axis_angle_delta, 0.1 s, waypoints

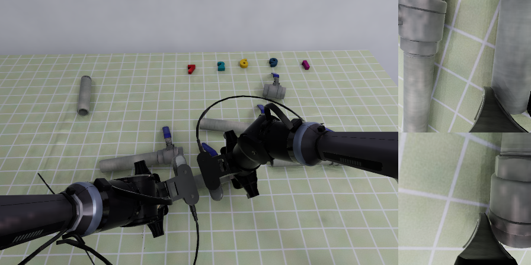R 331 -35 24, 31 12 -94, 90 30 33, 43. L 272 145 27, 46 8 -88, -85 -26 -46, 32. Camera 32 38 551, 62 0 -78, -2 -100 -2

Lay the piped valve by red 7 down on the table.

right position: 0.5 0.5 0.0; rotation: 0.79 -0.54 0.30 1.3; gripper: 3.0
left position: 0.0 -0.7 -0.1; rotation: -0.96 0.13 0.25 3.1; gripper: 2.2
